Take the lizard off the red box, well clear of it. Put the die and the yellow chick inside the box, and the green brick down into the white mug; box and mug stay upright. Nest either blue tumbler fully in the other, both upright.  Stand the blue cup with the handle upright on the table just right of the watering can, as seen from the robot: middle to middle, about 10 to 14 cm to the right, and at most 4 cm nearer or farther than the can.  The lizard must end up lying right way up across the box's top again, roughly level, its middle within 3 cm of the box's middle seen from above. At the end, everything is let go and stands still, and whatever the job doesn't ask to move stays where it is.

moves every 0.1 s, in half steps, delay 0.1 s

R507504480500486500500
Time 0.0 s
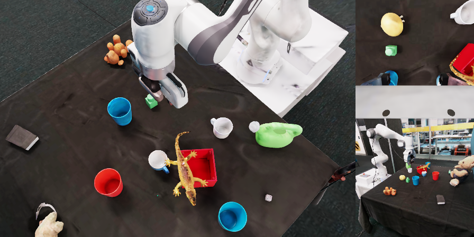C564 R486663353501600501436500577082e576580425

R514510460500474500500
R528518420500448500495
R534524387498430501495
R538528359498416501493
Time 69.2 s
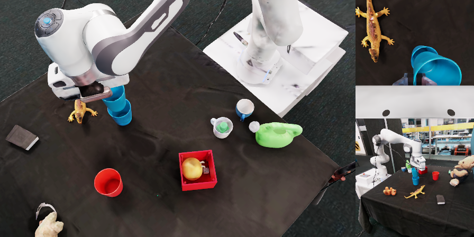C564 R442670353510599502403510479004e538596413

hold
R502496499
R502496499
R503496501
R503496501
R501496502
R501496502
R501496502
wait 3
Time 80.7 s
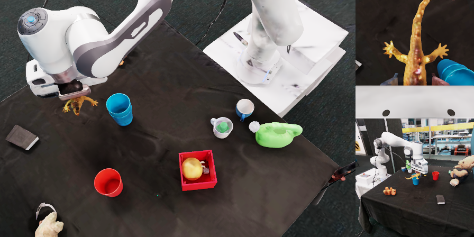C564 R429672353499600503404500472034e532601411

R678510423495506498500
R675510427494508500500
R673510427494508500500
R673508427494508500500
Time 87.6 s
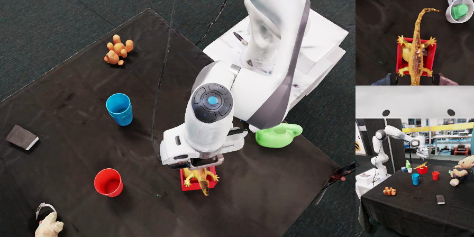C564 R513668305500600500402500479056e566585408

R499504503
hold
hold
hold
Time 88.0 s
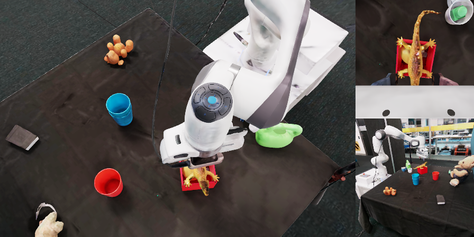C564 R513668305500600501402500479056e566585408

R498500496
R498500496
R498500496
hold
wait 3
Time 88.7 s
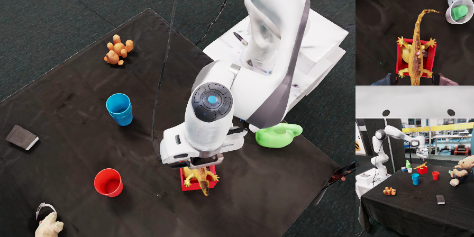C564 R513668305500600500402500479056e566585408

hold
hold
hold
hold
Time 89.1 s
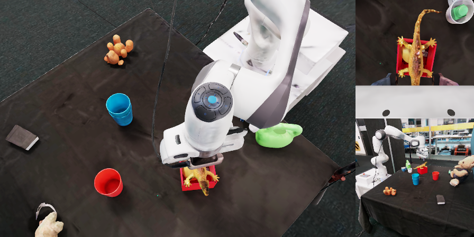C564 R513668305500600500402500479056e566585408

hold
hold
hold
hold
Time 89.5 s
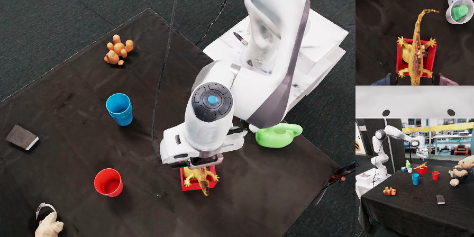C564 R513668305500600500402500479056e566585408

hold
hold
hold
hold
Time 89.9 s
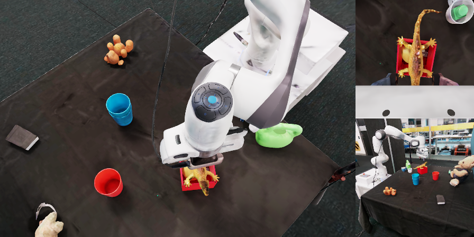C564 R513668305500600500402500479056e566585408

done
